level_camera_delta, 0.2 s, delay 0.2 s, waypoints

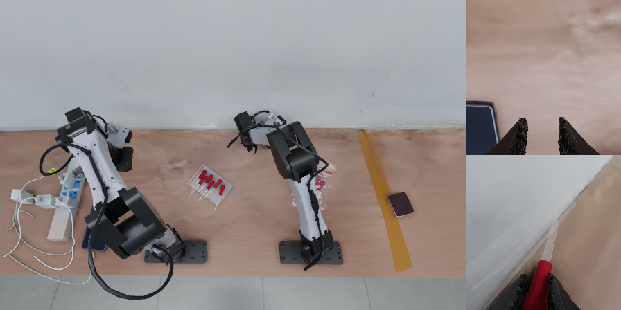R 189 846 579, 74 45 51, 57 -1 -82, 17. L -339 679 335, 0 99 17, 100 0 -1, 25. Camera 859, 0 88 48, 100 1 0

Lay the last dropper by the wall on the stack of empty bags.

R500480500497497499486 L500500500499501501499
